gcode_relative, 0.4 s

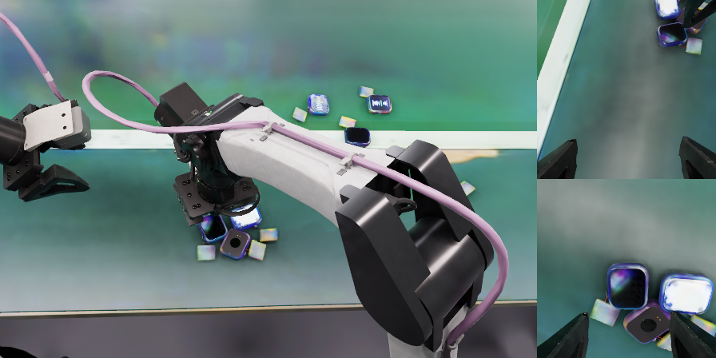R 308 38 78, 10 11 -99, 40 -91 -6, 52. L 342 231 150, 15 -59 -79, -97 -24 -1, 67. Camera -7 2 715, 50 -7 -86, -4 -100 6

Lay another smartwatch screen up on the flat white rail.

T1 G91 G1 X1.3 Y-0.3 Z-0.6
T2 G91 G1 X0.0 Y0.0 Z0.0 A0.0 B0.0 C0.0 S67.9
